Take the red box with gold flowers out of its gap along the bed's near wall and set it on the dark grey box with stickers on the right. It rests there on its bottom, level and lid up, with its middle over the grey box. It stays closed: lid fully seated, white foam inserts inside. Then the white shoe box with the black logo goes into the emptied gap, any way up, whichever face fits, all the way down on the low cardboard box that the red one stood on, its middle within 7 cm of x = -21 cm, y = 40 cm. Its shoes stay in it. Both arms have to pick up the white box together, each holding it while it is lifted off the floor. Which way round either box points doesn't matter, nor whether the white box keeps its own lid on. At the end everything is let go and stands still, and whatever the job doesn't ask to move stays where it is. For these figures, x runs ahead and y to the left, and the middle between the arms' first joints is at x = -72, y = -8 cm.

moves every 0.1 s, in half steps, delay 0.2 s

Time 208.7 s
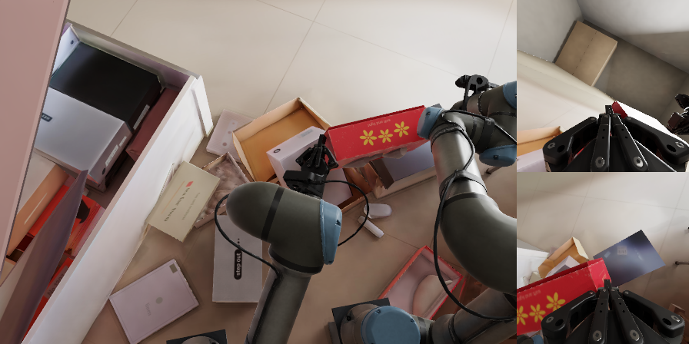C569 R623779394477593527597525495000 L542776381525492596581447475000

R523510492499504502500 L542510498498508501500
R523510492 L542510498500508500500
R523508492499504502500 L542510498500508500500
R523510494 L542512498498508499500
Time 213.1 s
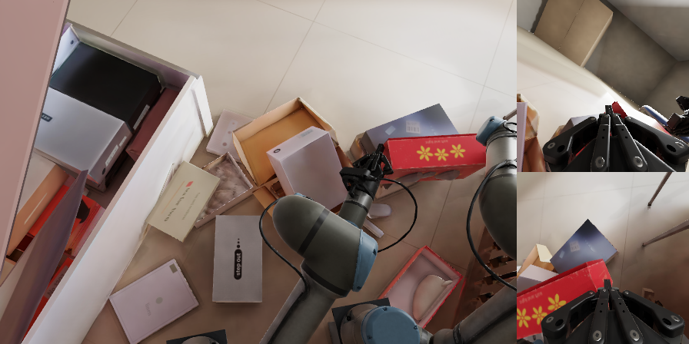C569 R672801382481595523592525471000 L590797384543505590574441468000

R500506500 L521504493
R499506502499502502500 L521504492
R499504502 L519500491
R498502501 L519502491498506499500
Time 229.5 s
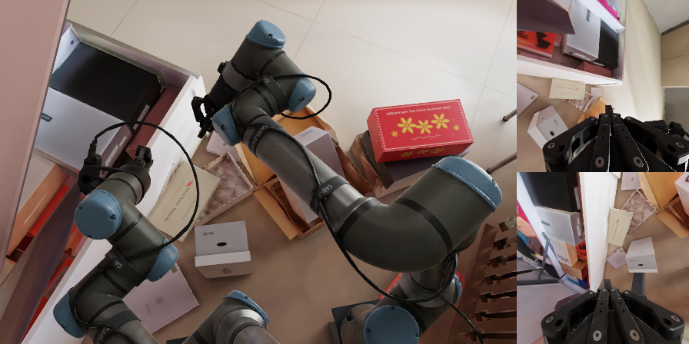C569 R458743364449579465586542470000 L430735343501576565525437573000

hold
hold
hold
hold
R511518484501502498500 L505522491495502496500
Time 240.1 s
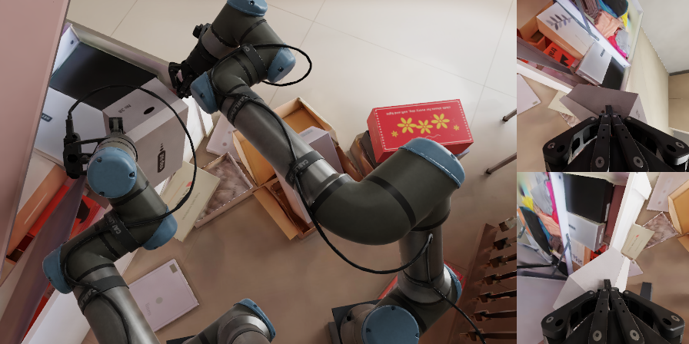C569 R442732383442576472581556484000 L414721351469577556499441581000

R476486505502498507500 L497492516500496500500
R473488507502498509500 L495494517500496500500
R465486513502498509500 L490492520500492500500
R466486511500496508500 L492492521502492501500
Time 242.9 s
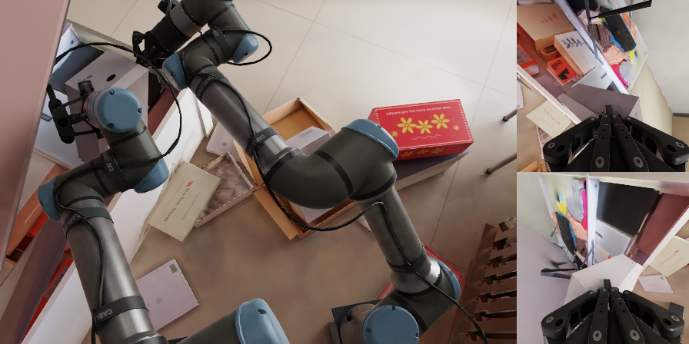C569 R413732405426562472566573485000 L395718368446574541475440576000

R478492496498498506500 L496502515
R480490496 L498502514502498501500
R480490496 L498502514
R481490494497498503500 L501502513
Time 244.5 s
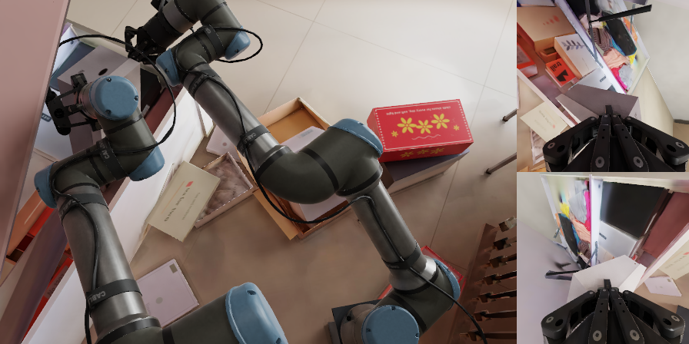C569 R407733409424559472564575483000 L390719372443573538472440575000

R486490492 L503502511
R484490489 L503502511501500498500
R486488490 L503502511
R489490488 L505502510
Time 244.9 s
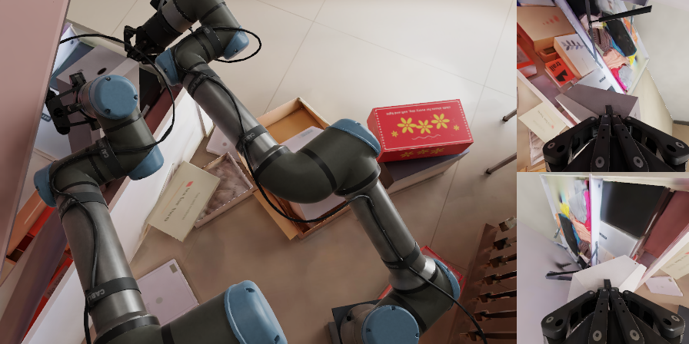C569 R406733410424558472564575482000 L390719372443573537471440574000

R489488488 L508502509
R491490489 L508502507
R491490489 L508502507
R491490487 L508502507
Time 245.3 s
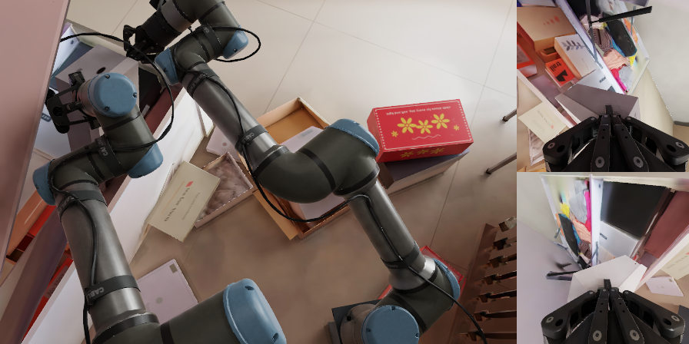C569 R406733410424558471564575482000 L389718373443573537471440574000

R491490487 L508502509
R491490487 L508502509
R491488487 L508502509
R491488487 L508504507
R491488487 L508504507
R491488487 L508502507
R491488487 L508502509
R491486487 L508502509
R488492478501494504500 L503506497498500501500
R482496468503490505500 L500510485
R480498463505488506500 L499512481495500503500
R480500467505488504500 L498514485496502501500
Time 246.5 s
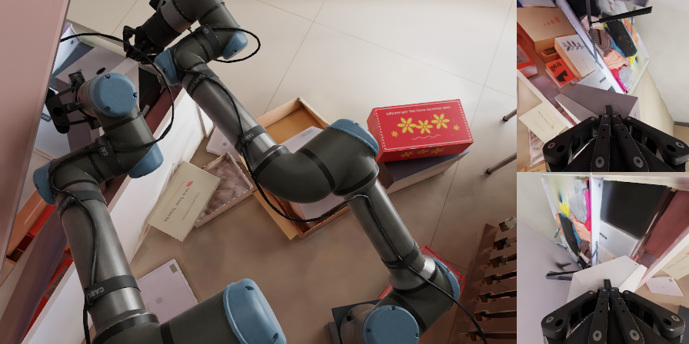C569 R405735409424558470564575484000 L389719371442573535471441575000

R482506470503486503500 L497518489494502500500
R481506472503488503500 L497522489494502500500
R482512476503488505500 L500526494496504501500
R485516479503490505500 L503528497496506499500
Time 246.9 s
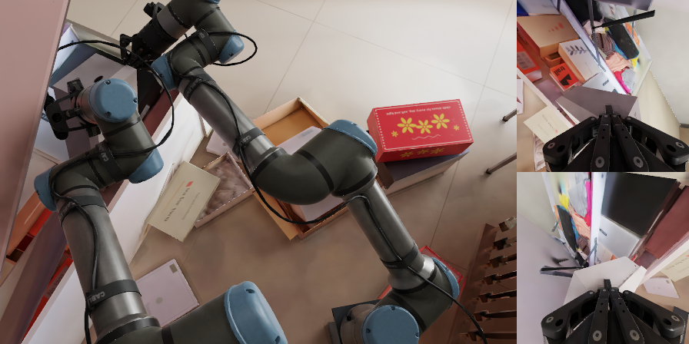C569 R403738405426558467564576490000 L387722368441574532471443577000

R489514480503490505500 L504528499496506499500
R497516480503490503500 L511526499497504497500
R502518478503490503500 L518528497496504499500
R506512479503492503500 L520526497
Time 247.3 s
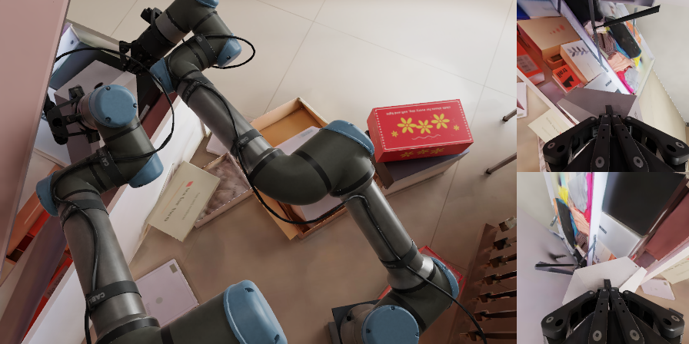C569 R403742404426558465563577495000 L387726366441575531473445579000

R506510481503494503500 L521524498498506499500
R507510483503492505500 L519524499499506498500
R506508485503492503500 L519526499499506498500
R502512486501492504500 L516528503499506498500
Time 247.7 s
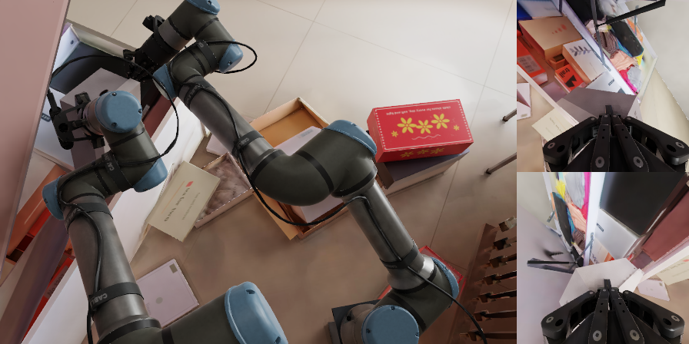C569 R404747402428558463563577498000 L388730364442575531474447581000

R497514489501494502500 L512530503499506498500
R495516490503494503500 L509528505497506497500
R490520491503494503500 L504532507497504497500
R488524492501492502500 L502534507
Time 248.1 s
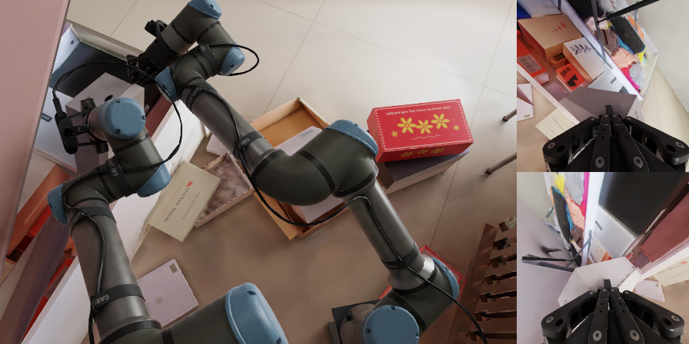C569 R406751401429558462562578502000 L390735363443576531476449582000

R486526492501492502500 L500536506499504498500
R486516490501494502500 L500526506
R488516490 L500526508499506498500
R486522490501496502500 L500530508
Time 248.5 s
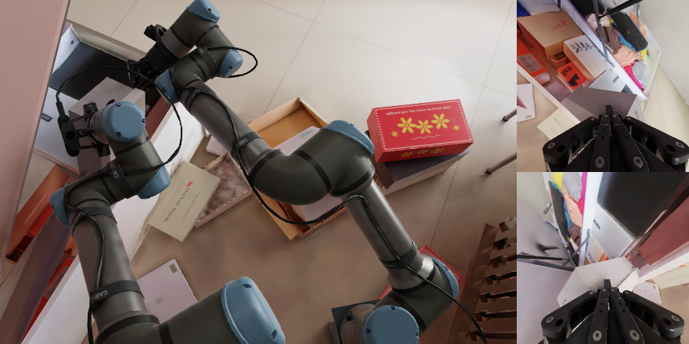C569 R405757401429559460562578506000 L389740363444577530476450584000

R484526489501494502500 L500536506
R484526491501492502500 L500536506499504498500
R486516492501494502500 L502528507
R488516490 L502528507
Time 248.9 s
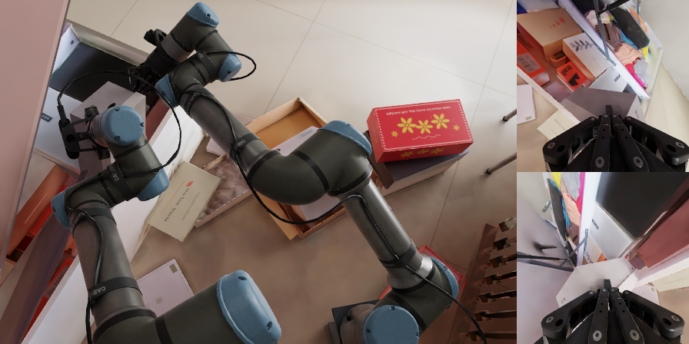C569 R404762401430559460562578508000 L388745363445578530477451584000

R489518488501496502500 L502530507501504498500
R487524488501494502500 L500536506
R484526489504492501500 L500536506501506496500
R484524489504494501500 L500536506501506496500
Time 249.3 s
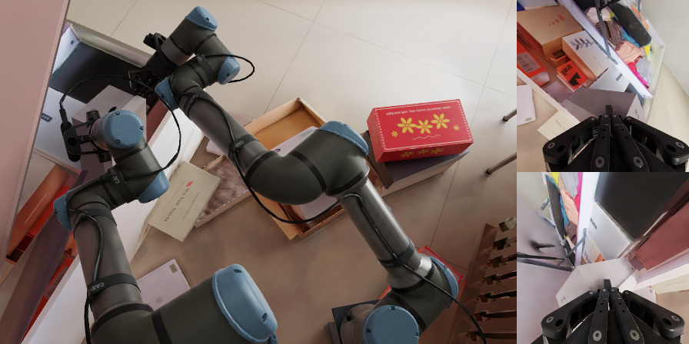C569 R403767401431559459561579510000 L387750363445578530479452585000

R486514490 L502526507
R488516490501496502500 L505526506
R487520488501494502500 L503528505501504498500
R487526488503492503500 L501536504499506498500
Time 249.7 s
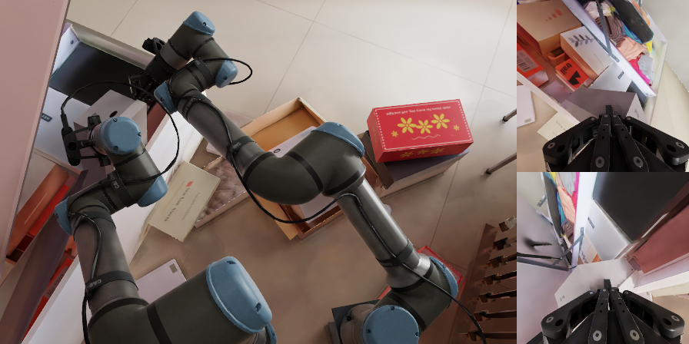C569 R402771401432560459561578513000 L386755363447579531480453586000

R487524488503492503500 L501536504498506499500
R487524488504494501500 L503536505
R487516488 L503528503
R485514487502496501500 L501526502502506499500
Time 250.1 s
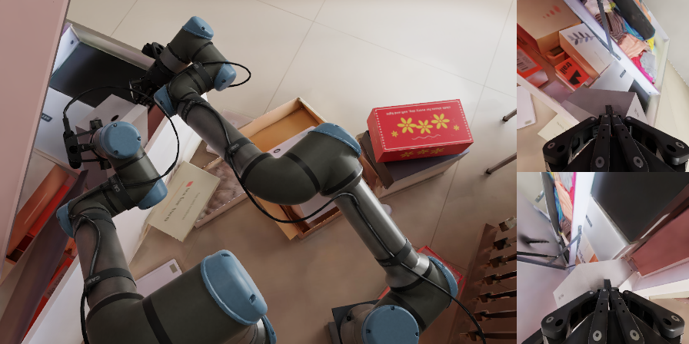C569 R401777400433561458560578517000 L386761363447579531481454587000

R485518485501494502500 L500530500502506499500
R485524485504492501500 L499536502502508499500
R485522485506494502500 L499534502500506500500
R484524483504494501500 L499534502500508500500
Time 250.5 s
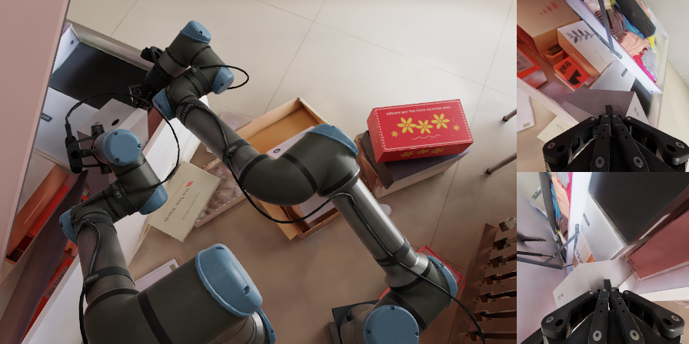C569 R401781400434562457560578519000 L385765362448579532483453587000

R485516485504494501500 L501526502
R486514483504494501500 L500526500502506499500
R484514483504494501500 L501526498504508501500
R483520479504494501500 L497532495504510501500
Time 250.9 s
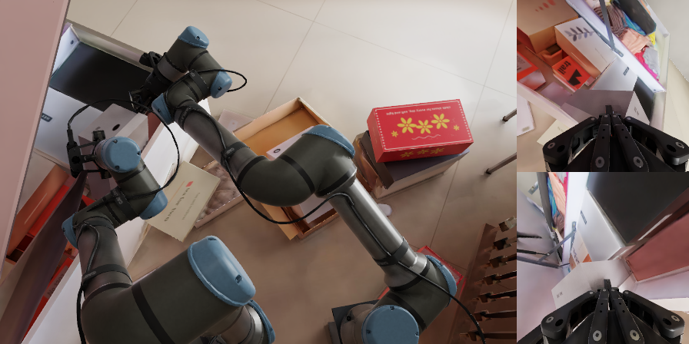C569 R400786399435563458560577523000 L383770361448579533486454587000

R485516479504494501500 L499532496504510501500
R485518479506494500500 L497532495502508501500
R487512482504496501500 L501524498502508501500
R485508481504494501500 L499522498502508501500
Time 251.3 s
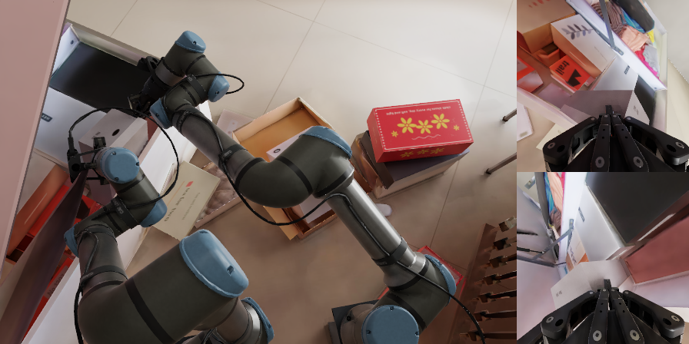C569 R398791397437565458560576527000 L382775359448577537490452587000

R486510477504494501500 L499524496504510501500
R483512474506494500500 L496530491504512501500
R483516472506494500500 L496530491505514504500
R483510474506494500500 L496526491505512504500
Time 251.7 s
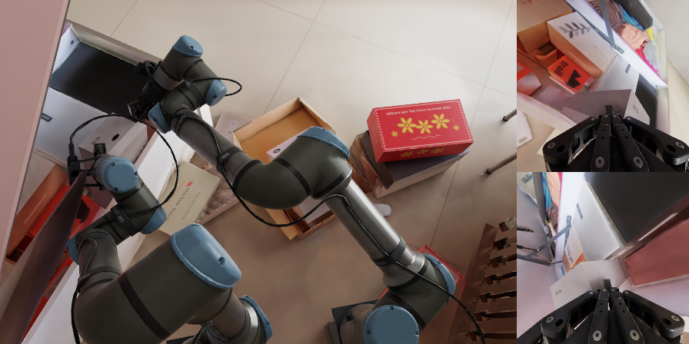C569 R397795395438567459559574531000 L381780357449576540496451587000

R485504479504494499500 L499520496504510501500
R484502477504494499500 L500520494502510501500
R484502475506494500500 L498520493501512502500
R481508472506494500500 L495526488503514503500
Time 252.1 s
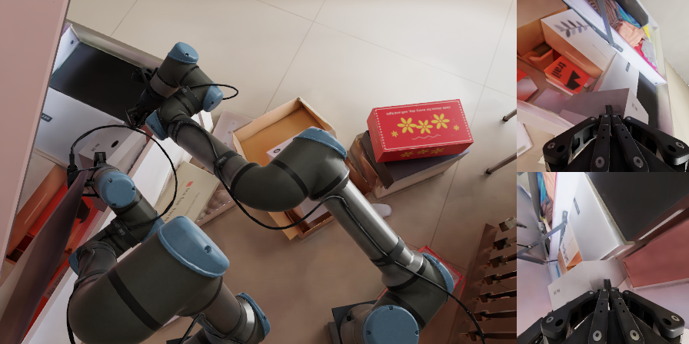C569 R396798392440569460560572535000 L379784354450575544501450586000

R481506472506494500500 L495524488503514503500
R479506471506494500500 L495526488503514503500
R484504475504494499500 L498518493503510503500
R483500474506494500500 L496518493503510503500
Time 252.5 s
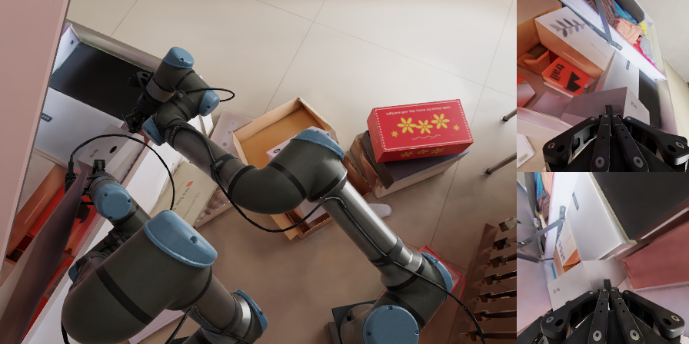C569 R394801389442572461560569540000 L377789351451573548509449586000

R483500472504494499500 L496518491503512503500
R480504467506494500500 L494522484501514502500
R480504467506496500500 L494520486501514502500
R480504467506496500500 L494520486501514502500
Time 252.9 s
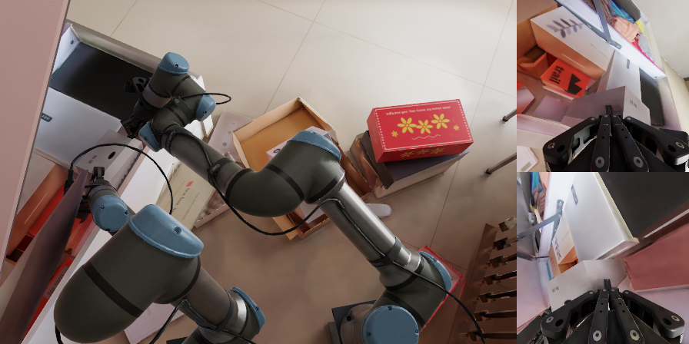C569 R393803386445574462560567544000 L375792348452571552515449584000

R483498474 L498516493503510503500
R483498472504494501500 L498516491503510503500
R481498472504494499500 L497516489501512504500
R479502465506494500500 L494520484501514504500
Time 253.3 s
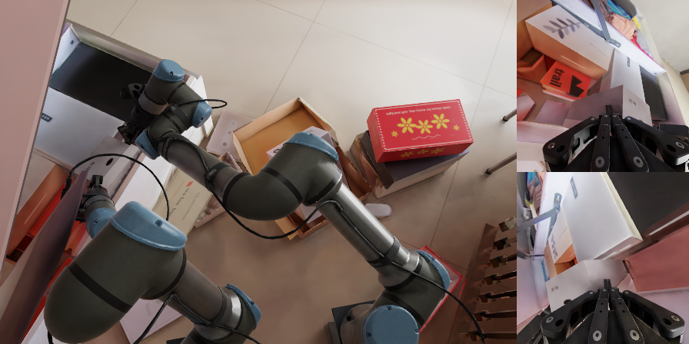C569 R391805383446576464560565547000 L373795345454570554521449583000

R480500467506494500500 L496520486501514504500
R482500468506494500500 L496518486501512504500
R482498470506494500500 L496518486499514504500
R482496470506496500500 L497516489499512504500
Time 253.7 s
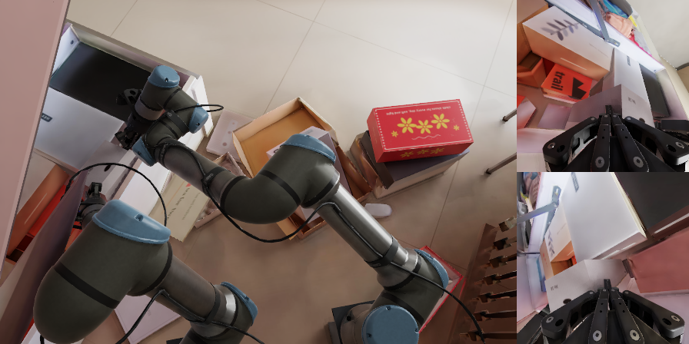C569 R389808379448578466559562552000 L371798341455568557529450582000

R481494472506496500500 L498514491501512504500
R483494472505496497500 L500512494501510504500
R483494472504496499500 L500512494501512504500
R485496473504496499500 L502510494499510504500
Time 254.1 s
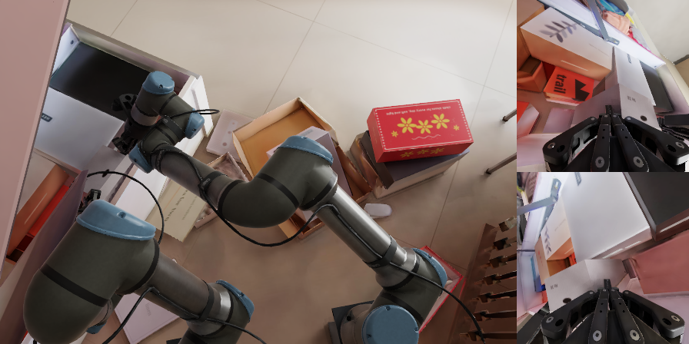C569 R388809376450581469560558555000 L369801338456567559535452580000

R484494475504496501500 L501510496499510504500
R487492480 L504506501499506502500
R487492480502496501500 L504506501502508501500
R487490480 L504504501502508501500
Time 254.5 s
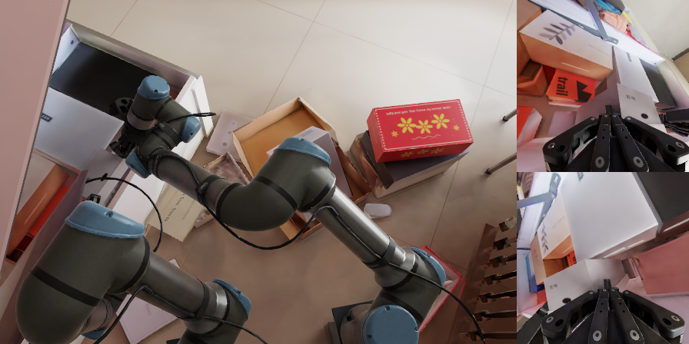C569 R387810374451582471560556557000 L368803336457567560540455580000

R486492477504496499500 L502506499501510502500
R487492480 L504506501499508502500
R487492480504496499500 L504506499499508502500
R489492480 L504504501499506502500
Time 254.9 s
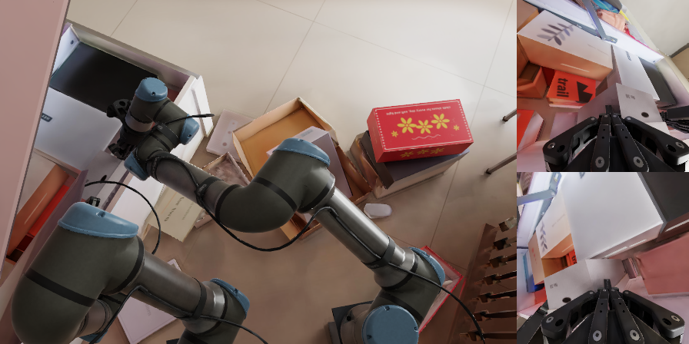C569 R386810373452584473560554559000 L367804334458567561543456578000

R489492480 L504504501501506502500
R489492482500496500500 L505504504
R489490482 L505504504502506501500
R489490482502496501500 L505502504500506500500
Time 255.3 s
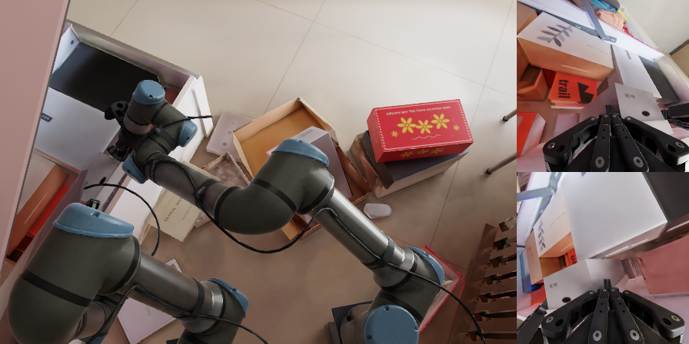C569 R386810372453584473560552560000 L367804333458566562546457578000

R489492482 L505502504500506500500
R489492482 L506504502500506500500
R489492482502496501500 L505502504502506501500
R489492482 L505502504501506502500
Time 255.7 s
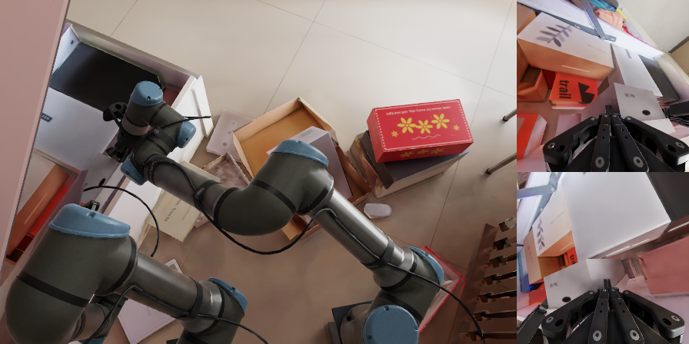C569 R385810372454585474560551562000 L367805333459567562548458577000

R490492483 L505502504
R490494483 L505502504499506502500
R489492480500498500500 L504504501
R489492482 L505502504
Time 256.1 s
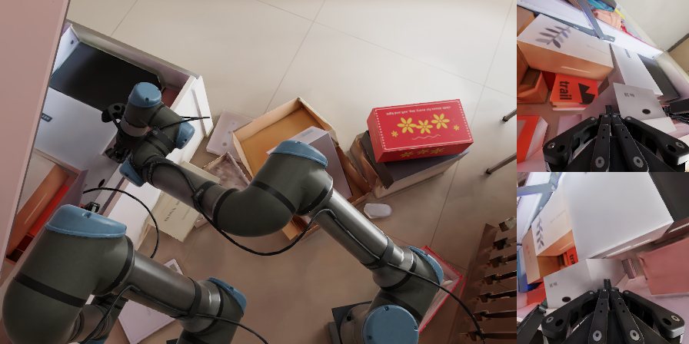C569 R385810371454585475560550563000 L366805332459566562550459576000

R490492485 L505500506
R492494485 L506500508
R492494485 L506500508
R492494485 L506498508
